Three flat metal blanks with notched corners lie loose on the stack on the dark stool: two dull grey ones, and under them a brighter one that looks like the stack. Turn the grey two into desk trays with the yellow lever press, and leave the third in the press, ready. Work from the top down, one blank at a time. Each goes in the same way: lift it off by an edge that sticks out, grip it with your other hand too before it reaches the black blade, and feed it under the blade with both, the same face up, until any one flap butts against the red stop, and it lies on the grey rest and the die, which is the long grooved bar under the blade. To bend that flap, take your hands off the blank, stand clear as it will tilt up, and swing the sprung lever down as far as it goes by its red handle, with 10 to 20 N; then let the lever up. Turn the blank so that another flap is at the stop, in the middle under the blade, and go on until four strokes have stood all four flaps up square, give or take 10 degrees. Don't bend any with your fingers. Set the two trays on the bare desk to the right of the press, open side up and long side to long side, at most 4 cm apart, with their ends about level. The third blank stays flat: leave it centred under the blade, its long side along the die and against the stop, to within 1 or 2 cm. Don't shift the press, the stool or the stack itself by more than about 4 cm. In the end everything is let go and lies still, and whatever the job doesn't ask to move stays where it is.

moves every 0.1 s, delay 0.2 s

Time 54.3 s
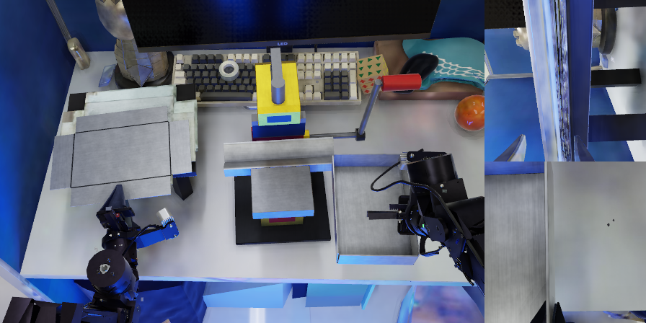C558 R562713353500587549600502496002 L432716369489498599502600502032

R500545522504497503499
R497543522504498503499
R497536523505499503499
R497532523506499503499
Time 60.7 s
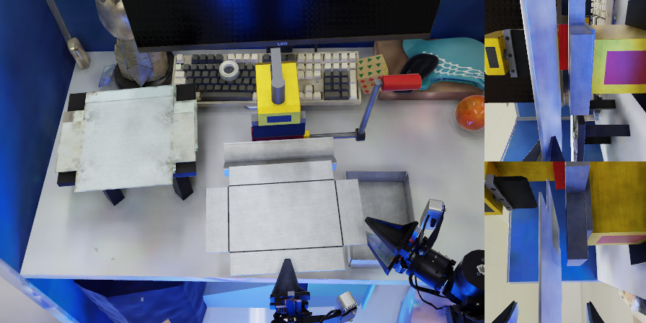C558 R538712348420500560500600500042 L508711331497497600504600503002

R493503506500500500495 L500508499498500504499
R497503503 L500508499498500504499
R499504501 L501508499498500504499
R499503499 L501507499499500504499
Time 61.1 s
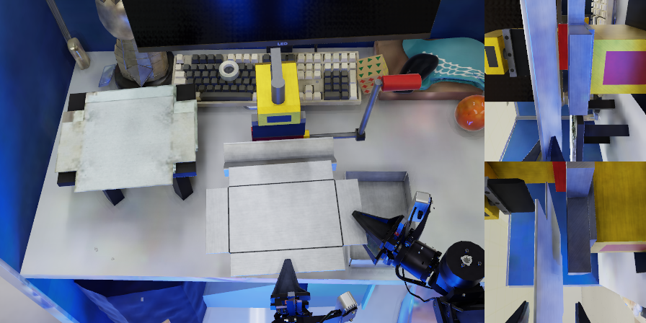C558 R534712351420500561500600500030 L508711332497497600505600503002

R499502499 L500505499
R500502499 L500503500
R500502499
hold
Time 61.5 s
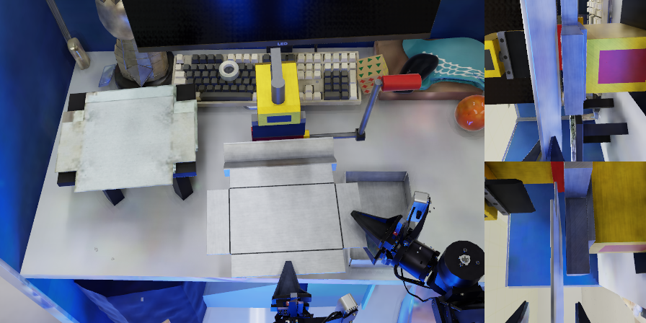C558 R534712351421500561500600500030 L508713331497498600502600502002

hold
hold
hold
R500500500500500500471
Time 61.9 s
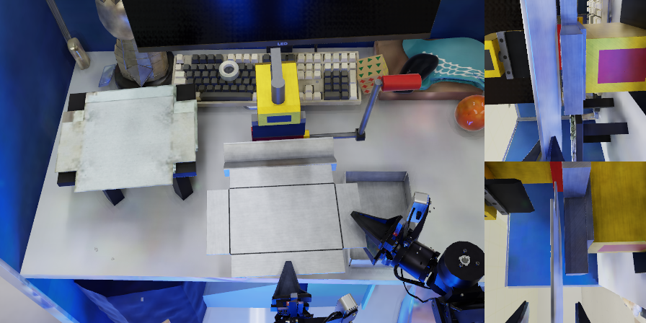C558 R534713351421500561500600500030 L508713331497498600501600502002

R500500500500500500471
R500501506500500500485 L500500506
R500500512 L500501512
R500501522 L501501522
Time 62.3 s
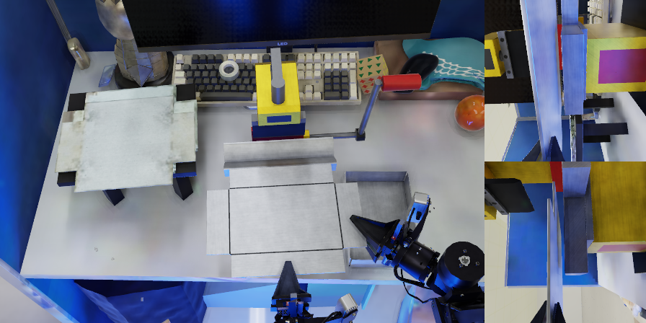C558 R534713351420500561500600500002 L508713331497498600502600502002

R500501529 L501502529
R500502531 L502502532
R500502530 L502502531
R500503524 L501503524
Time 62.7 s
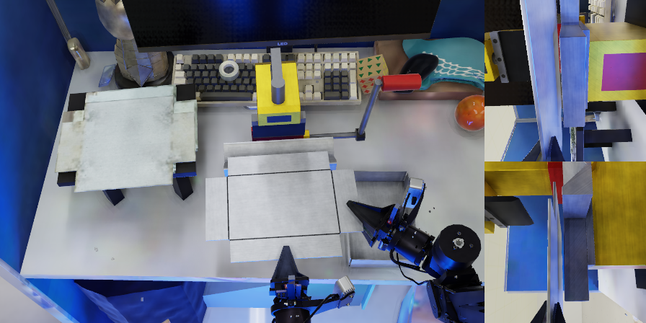C558 R533713360420499560500600501002 L508713340496498600502600502002

R500503518 L501503518
R500502512 L501503513
R500502509 L501502510
R500501505 L501501506
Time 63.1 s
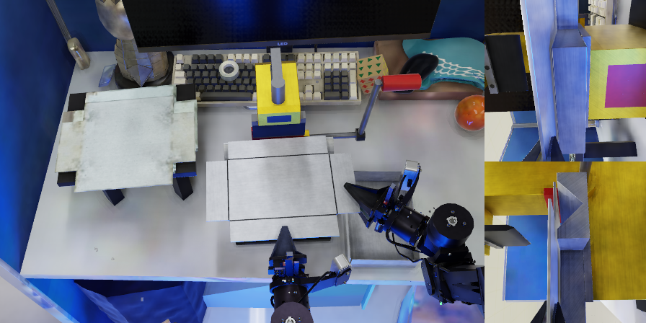C558 R533714368420500560500600501002 L507714348496498600502600502002

R500500502 L501501503
L501500502
hold
hold
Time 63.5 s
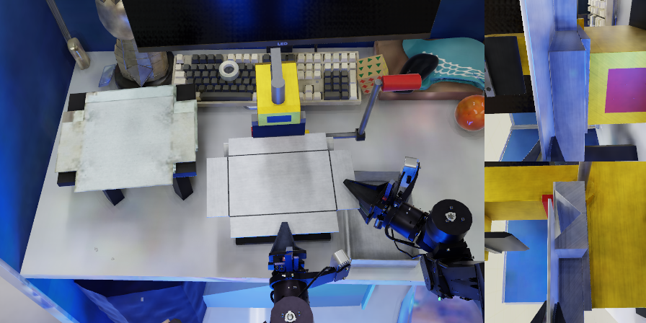C558 R533715370420500561500600501002 L507714350496498600502600502002

hold
hold
hold
hold
R500500500500499500539 L501501500500501500534
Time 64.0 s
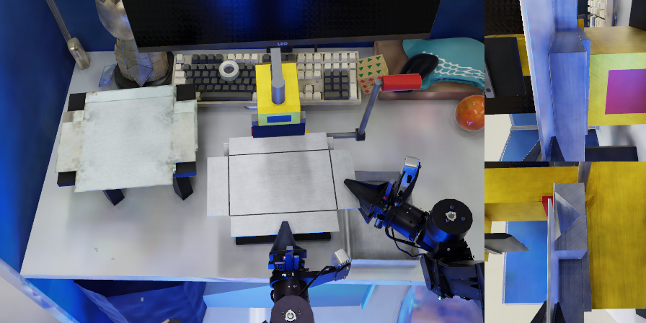C558 R533715370421500561500600500002 L507714350497498600502600502002

R500500501500499500539 L501501500500501500534
R508500494500500500528 L499501491500500500524
R516501488500500500509 L496503482499499500505
R529495480499502499500 L492502469499503500500
R536487475499504499500 L487501462500507500500
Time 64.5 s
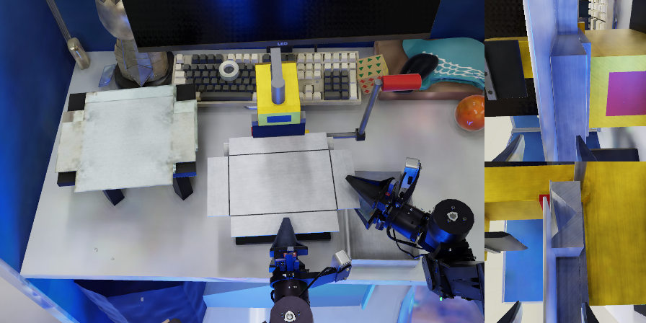C558 R535716369420501560500600499039 L508714349498498600501600502035

R529470489494511495507 L484500473500516499500
R519459504489517493507 L484500488501524499500
R513454514486521491509 L484499497501528498500
R513460517482523491506 L486500498500530499500
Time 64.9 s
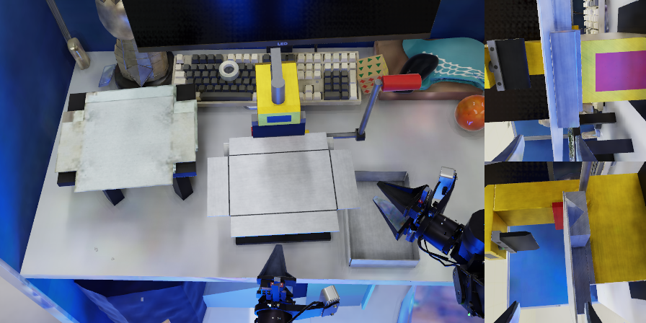C558 R546710363425505566502600495042 L504715338509499600500600501035

R513463517480524491508 L488500496500531499500
R514462516481524490506 L489501495500531499500
R515462515481524490508 L488502494500531500500
R515462513481524491506 L487501493500531500500
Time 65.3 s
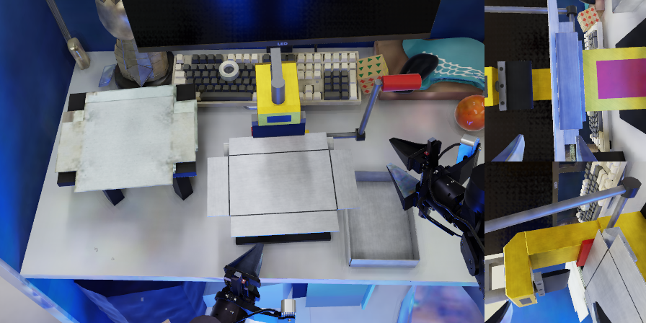C558 R550687370450527582510596474054 L496714337547498588501600501035

R514471519480524492506 L487502492499531500500
R513480524479524493500 L487505491498531501500
R510497530480521495500 L487506491497532502500
R507509532482518497500 L487507492497532502500
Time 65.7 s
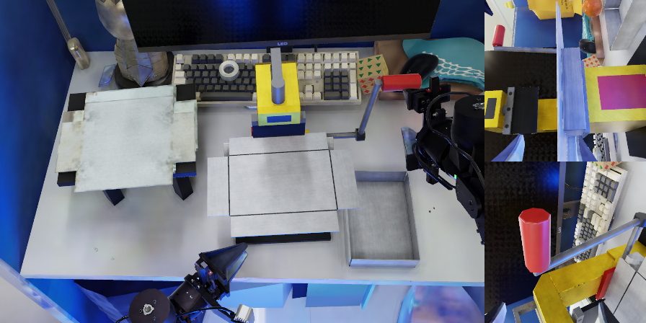C558 R553669378478548585510588453062 L489713336576497564503600502035

R505519528488511498487 L487508491497530502500
R504523521493506499487 L486508491497528501500
R503514513498502500487 L490507492496521501500
R502506510500501500494 L494507493496515501500
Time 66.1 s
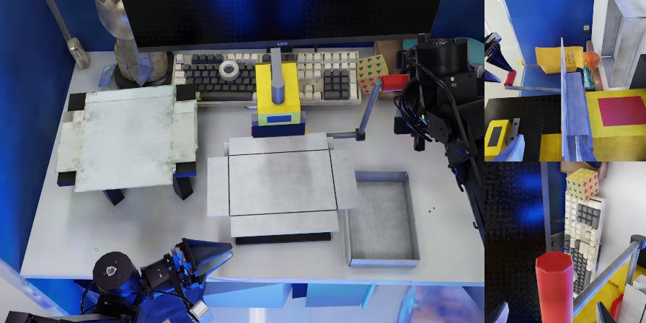C558 R554672390495564577503577437054 L483713335595497532502600502035

R502501506 L497506495496507501500
R501500504 L499507497496502500500
R501500502 L500506499496500500500
L500505499497500500500
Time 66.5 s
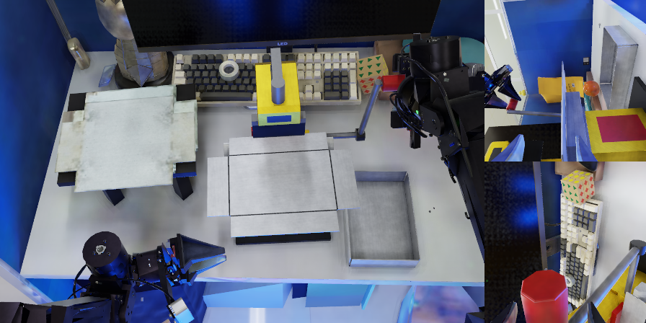C558 R554675393495565576503576435046 L480713333599498515502600501035

L500505499496500500500
L500505499496500500500
L500504500497500500500
L500503500
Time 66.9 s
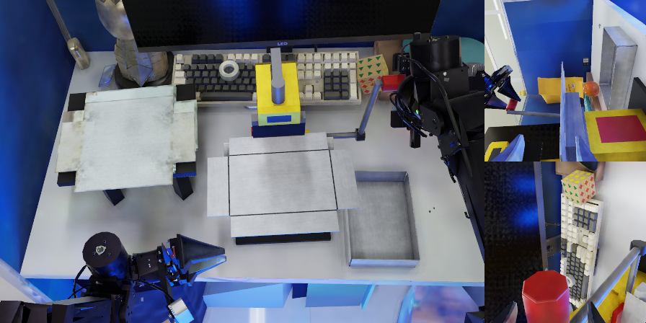C558 R554674393495565576503576436046 L480713333599498515502600501035

hold
hold
hold
hold
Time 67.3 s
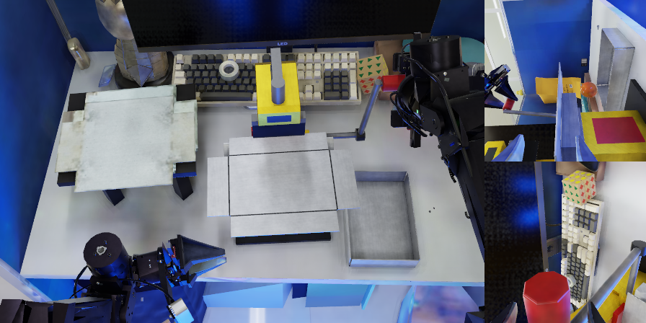C558 R554674393495564576503577436046 L480714333599498515502600499035

R500500500500501500460
R500500500500501500460
R501504488496500500469
R501508475491500499477
R501519454479500499477
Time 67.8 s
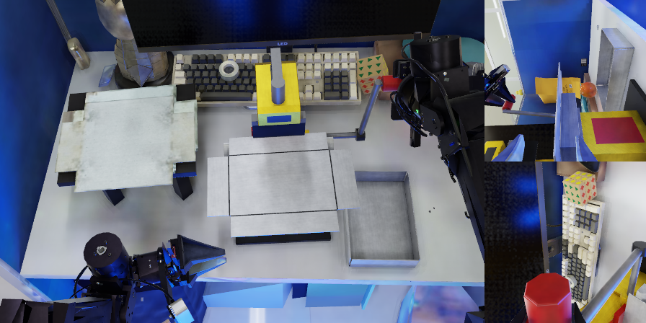C558 R554674393496564577502577436025 L480714333599498515502600499035

R502529439469500499477
R503539434465500499490
R502544438466500499490
R501548444467500499490
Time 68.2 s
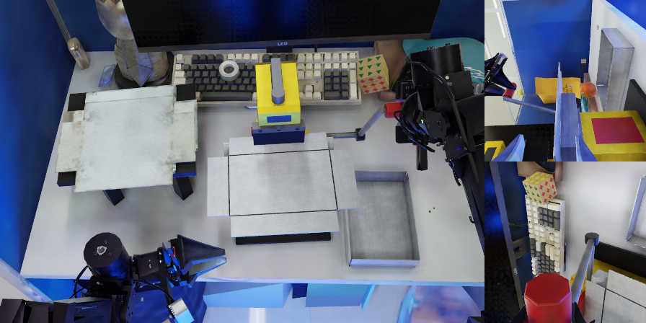C558 R555679379496579561503561421025 L480714333599498515502600499035

R501550449468500499490
R501553454470500499490
R501564447466500499490
R501568453466500499490
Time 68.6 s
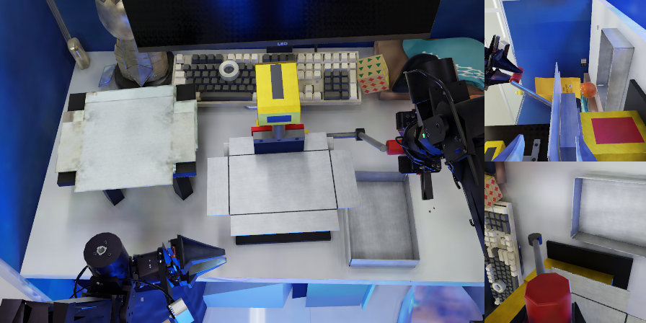C558 R555687367497591542503542410025 L480714333599498515502600499035

R500565463470499499490
R500556475476500499490
R500548484481500499490
R500541489485500499490
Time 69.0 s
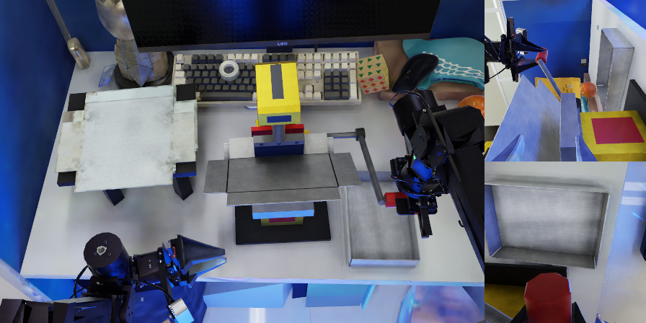C558 R556707353498599510504510401025 L480714333599498515502600499035

R500536492487500499490
R500527495491500499490
R500521497495500500490
R500513498
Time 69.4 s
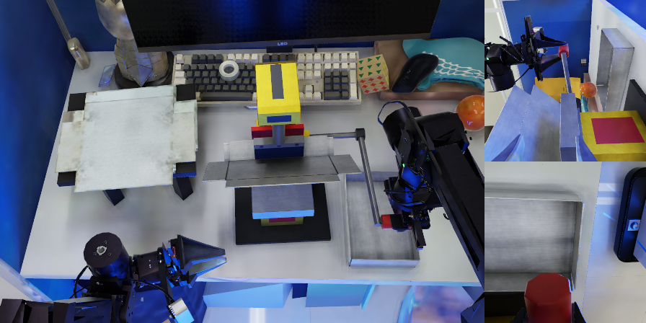C558 R556720350499600494504494400024 L480714333599498515502600499035

R500513498497500500490
R500512498496500499490
R500512498496500499490
R500502498499500500490
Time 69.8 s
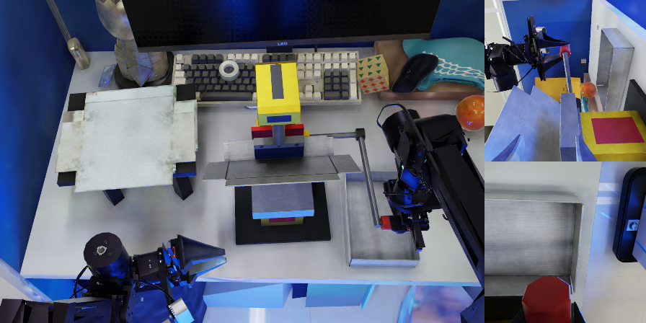C558 R556721349499600494504494400024 L480714333599498515502600499035

R500491499502500500490
R500468506510500500490
R500446512518500500490
R501433523524500500490
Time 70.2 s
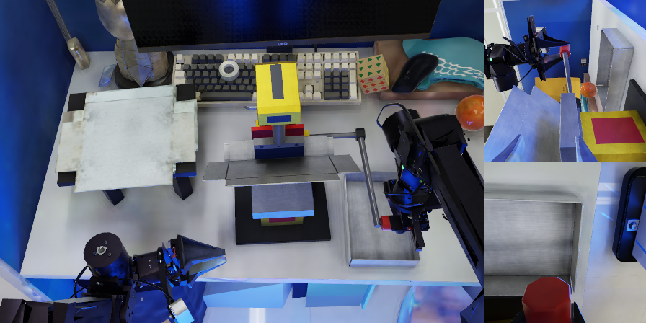C558 R556719350499600494504494400024 L480714333599498515502600499035

R500436530525500500490
R499446536525500500490
R499451539526500500490
R500458544527500500490 L504499507
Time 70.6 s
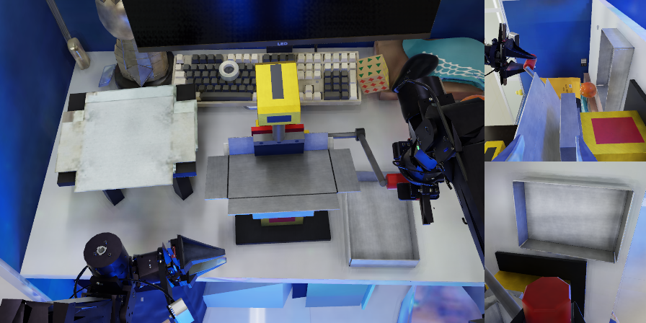C558 R556695361497596528504528404024 L480714333599498515502600499035

R500462549528500500490 L507499513
R499468552527500500490 L512499522
R499473552526500500490 L515499526
R500484536517500500518 L515499527499499500493
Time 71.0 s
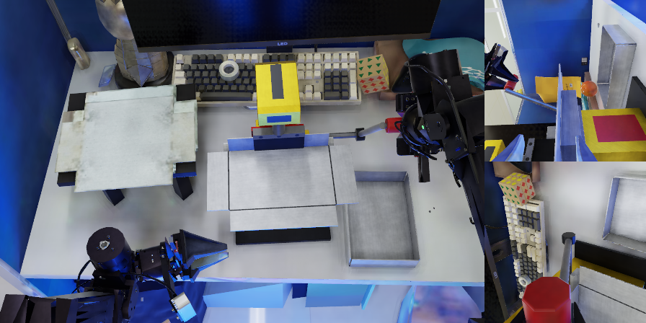C558 R555681376496582557503557418024 L481714335599498515502600499035

R500489525511500500518 L515500526499499500493
R499495511505500500515 L511500519499499500494
R500498504 L508500513
R500498501 L503499506
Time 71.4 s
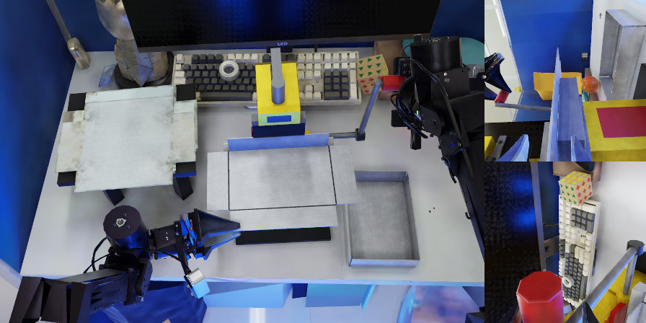C558 R554675392496565576502576435040 L487714346599498515502600499028

L502499503
hold
hold
hold
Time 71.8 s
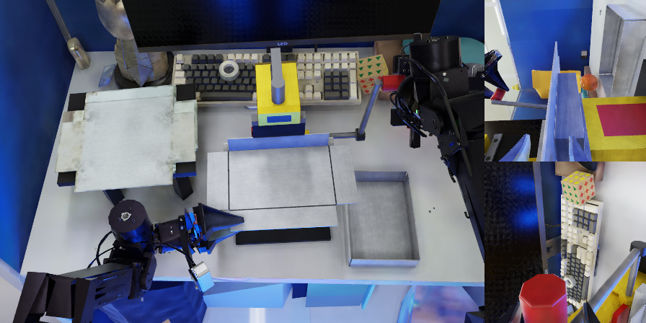C558 R554675393496565576502576436040 L488714348599498515502600498026

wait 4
L500500500500500500474
L500500500500500500474
L500497494500499500487
L501495488
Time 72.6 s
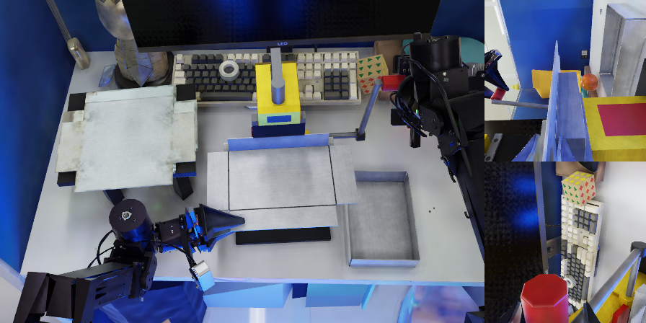C558 R554675393496564576503576436040 L488714348599498515502600498013

L506495475500492500500
L512496465501487500500
L521495462501479499499
L526495464501474499499
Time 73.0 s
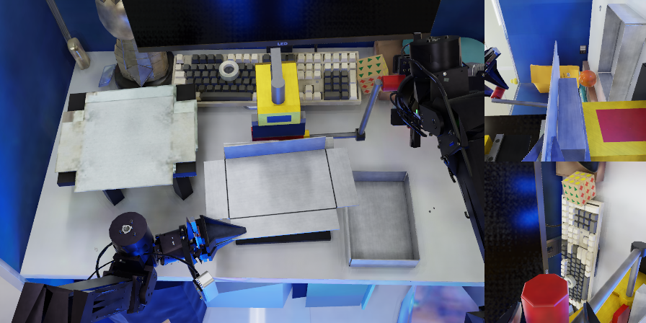C558 R554675393496564576503577436040 L489714344598499521502600497002

L528494469501470498499
L526494475501468498499
L523494486501466498499
L521494494501465498499
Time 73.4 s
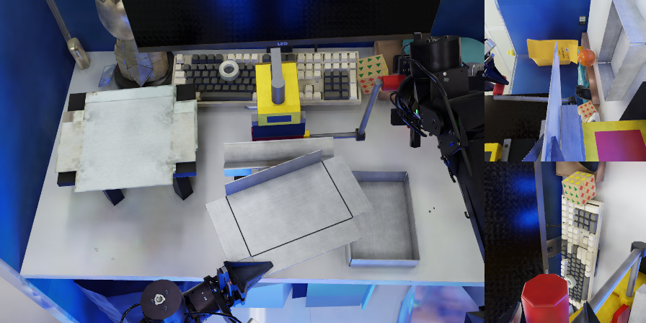C558 R554675393496564576503577436040 L502714327586500551501600498002

L518494504501464498499
L516494510501463498499
L514494514501464498499
L515493514501465498499
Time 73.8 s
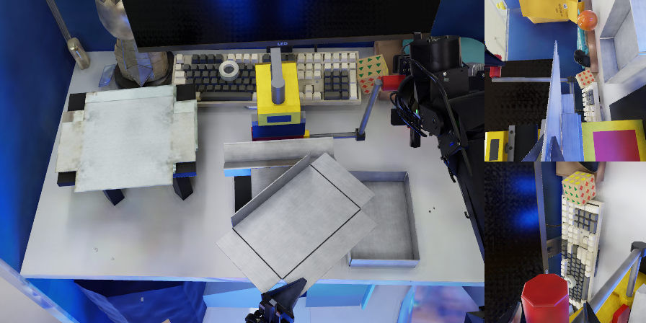C558 R554675393496564576503577436040 L515714323561500579501600499002

L516493515501467499499
L516493515501468499499
L514494520501470499499
L513495524501472499499
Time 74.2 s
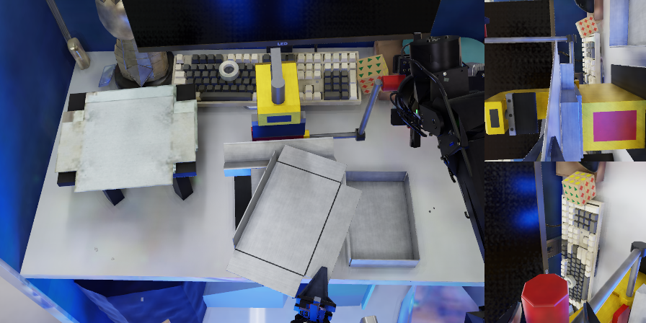C558 R554675393496564576503577436040 L524713329523500597502600500002

L508497527500478500499
L505498528500483501499
L502498524500491501499
L499499520501497501499
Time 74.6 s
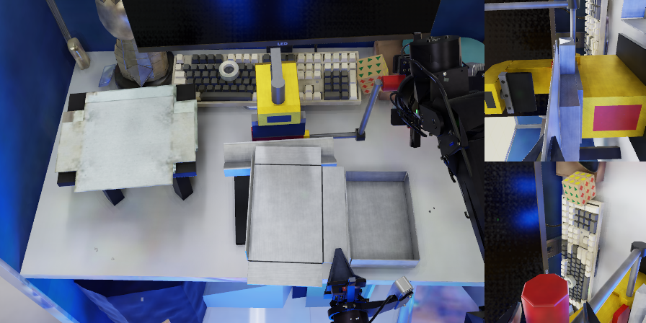C558 R554675393496564576503577436040 L530714338490499600503600501002

L499499513
L501499510
L501498505
L502498503
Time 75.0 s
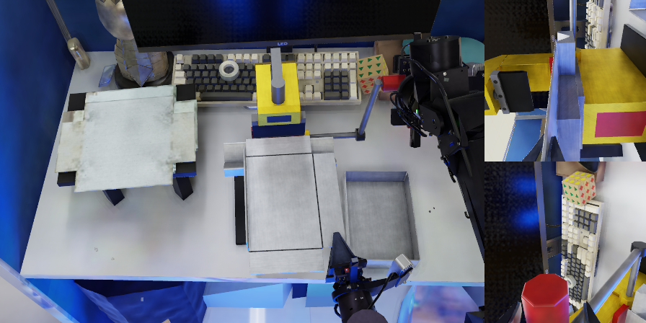C558 R554675393496564576503577436040 L529714345484499599502600502002

L502498503
L502498503
L502498503
L502498503
L502498502
L501499501
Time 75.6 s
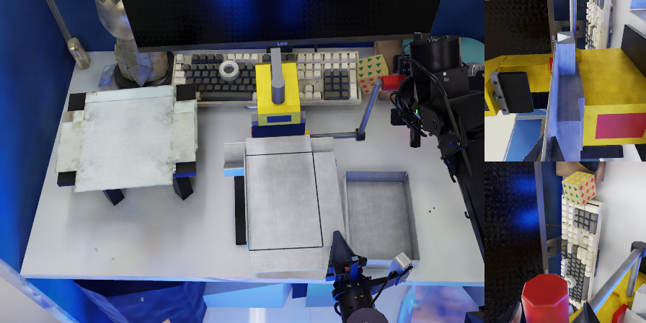C558 R554675393496564576503577436040 L529714346484498599502600502002

hold
hold
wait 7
R500500500500500500460 L501499500500501500534
R500500500500500500460 L501499500500501500534
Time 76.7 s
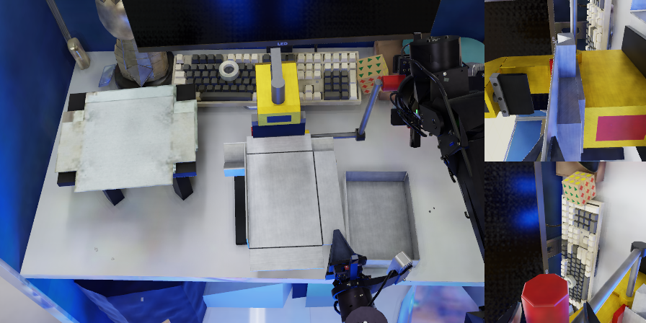C558 R554675393496564576503577436040 L529714346485498599502600502002

R500504488496500500474 L499501490499504499524
R500508475491500500477 L500501479499508499505
R501519455479500499477 L501500464500519499500
R502528441470500499477 L499499455500526499500
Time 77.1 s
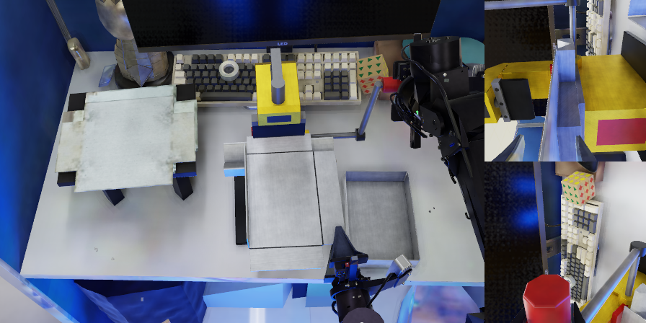C558 R554675393496564576503576436024 L530715346489498599501600502034

R503538437466500499490 L479498456500531498500
R503543439467500499490 L463497460500532497500
R502547445468500499490 L454496468500533496500
R501549450469500499490 L455496473501534496500
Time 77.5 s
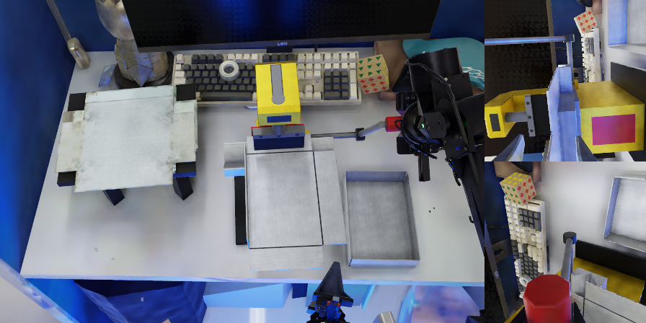C558 R555682374497584553503554416024 L525715328526500596498600500035

R501554453470500499490 L460498481501535497500
R502565445465500499490 L465499487500536499500
R502570449464500499490 L469500494500537500500
R501569459467500499490 L471504497499537500500
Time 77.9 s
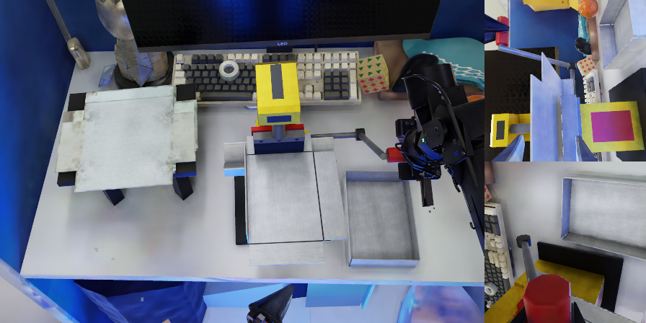C558 R555690364497592538504538408024 L507714319565499576501600501035

R500562471472500499490 L473508497498536502500
R500555480477500499490 L475508496497535502500
R500546487482500499490 L482508496497526502500
R501540491485500499490 L488508495497518501500
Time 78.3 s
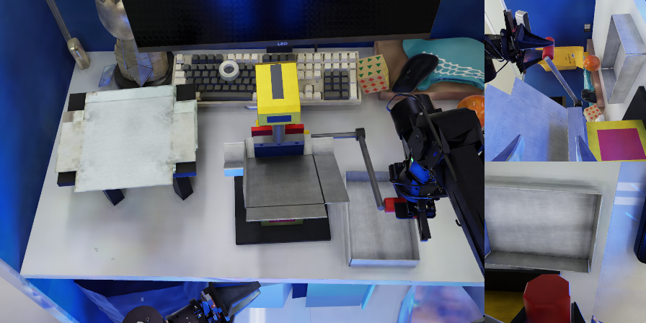C558 R556710352498600506504506400024 L494713319591497540503600502035

R501531494490500499490 L495507497497509501500
R501524496494500499490 L498506500496502501500
R501516498496500499490 L500505502496499501500
R501515498496500499490 L499505503497498501500
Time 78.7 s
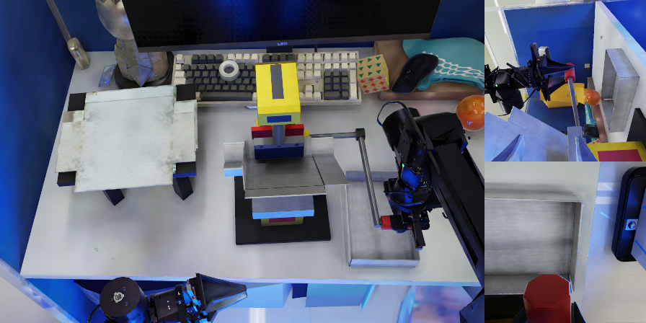C558 R556720350498600493504493400024 L490713317598497519502600501035

R501515497496500499490 L499504503497498500500
R500515498496500499490 L500504502497498500500
R501504498499500499490 L500503502497498500500
R501494499501500499490 L500502502
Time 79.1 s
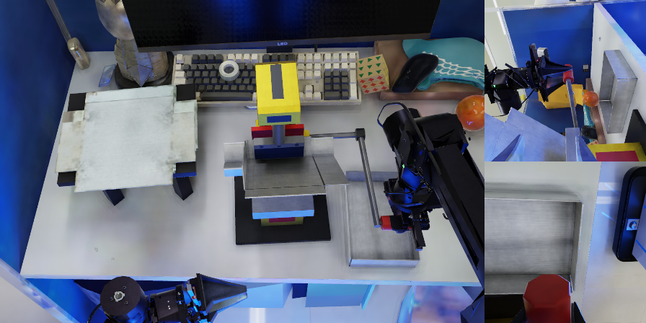C558 R556720350498600494504494400024 L490714317598498519502600501035

R501471506509500499490 L500502501
R502448512517500499490
R502436523524501499490
R501440530524501500490
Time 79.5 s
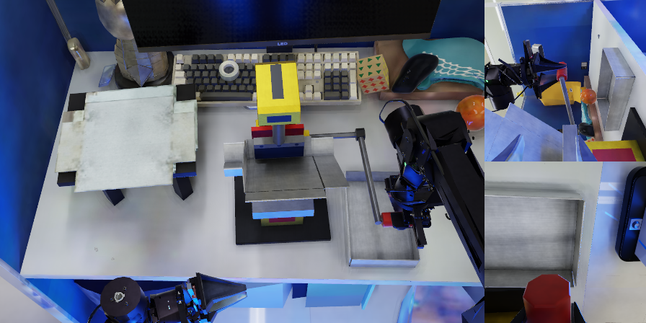C558 R556714351498600500504500400024 L489714318598498521502600499035

R501450535523501500490
R501456538524501500490
R500464542525501500490 L503500507
R500467547527501500490 L507499513
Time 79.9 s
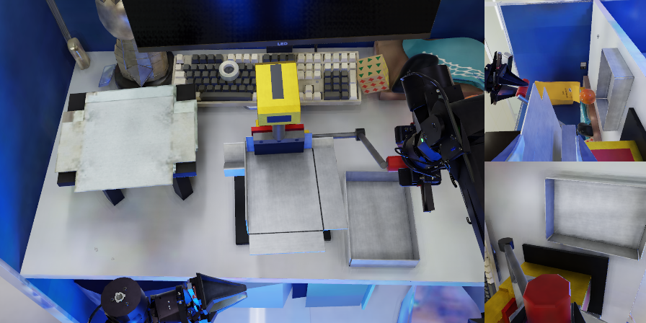C558 R555689365497592538504538408024 L490714318598498521502600498035

R500472551526501500490 L511498521
R501476553525501500490 L514499526
R501486538517501500518 L514500527500500500493
R500492527511501500518 L513500526500500500493
